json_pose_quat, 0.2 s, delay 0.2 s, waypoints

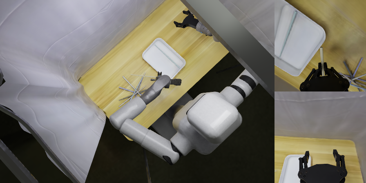R 471 -325 332, 81 8 -58, 12 -99 2, 72. L 305 -38 91, 14 -17 -98, -64 73 -22, 7. Camera 295 177 1457, 3 -3 -100, -68 -73 0
{"right": {"position": [0.471, -0.325, 0.332], "rotation": [0.015, -0.888, -0.057, -0.457], "gripper": 0.072}, "left": {"position": [0.305, -0.038, 0.091], "rotation": [0.034, -0.350, 0.930, -0.104], "gripper": 0.007}}

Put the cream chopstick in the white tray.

{"left": {"position": [0.309, -0.112, 0.092], "rotation": [0.027, -0.208, 0.967, -0.142], "gripper": 0.000}}
